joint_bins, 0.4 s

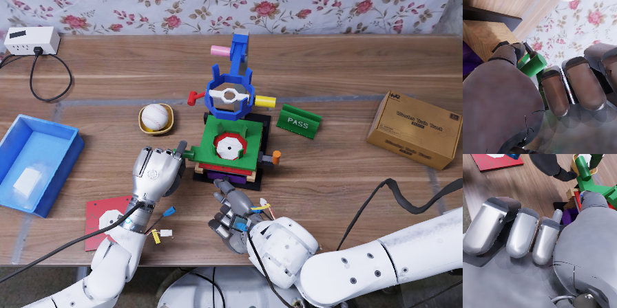R joints 13 -46 -113 -142 142 58 -54, 436 22 138, 74 65 -16, 27 -7 96, 34, tips -48 -138 235, -46 -182 235, -19 -143 134, -1 -140 129, 18 -149 122. L joints 37 52 72 -102 51 40 41, 553 105 97, 75 -16 -64, 64 -2 77, 10, tips -54 155 222, -53 173 223, -29 149 127, -8 150 123, 8 157 114. Camera 149 -4 863, 46 -1 -89, -4 -100 -1

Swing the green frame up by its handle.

132 130 124 128 133 130 129 96 128 128 128 128 128 128 128 128 128 128 128 128 128 128 128 128 128 128 128 128 128 128 26 128 128 128 128 128 128 128 128 128 128 128 128 128 128 128
